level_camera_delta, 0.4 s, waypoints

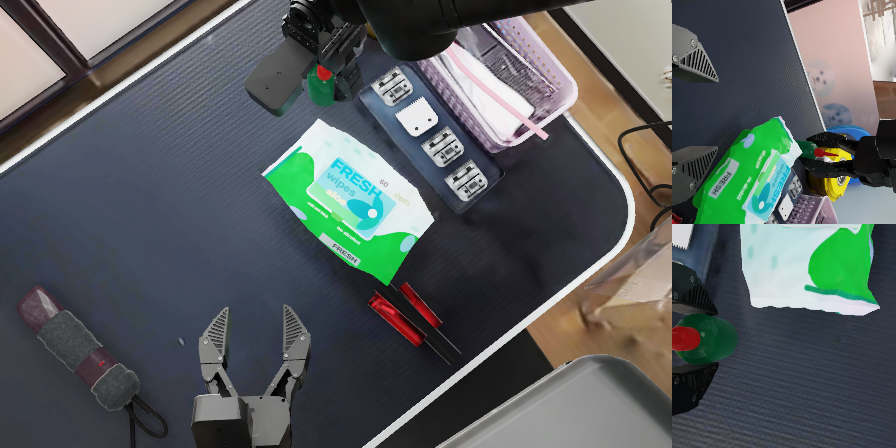R -14 900 361, -1 100 0, -79 -1 61, 45. L -90 823 43, -3 57 82, 100 0 4, 61. Camera 960, 0 98 18, 100 0 0

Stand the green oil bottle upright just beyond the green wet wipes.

R500513500500500500493 L500500500500500500501
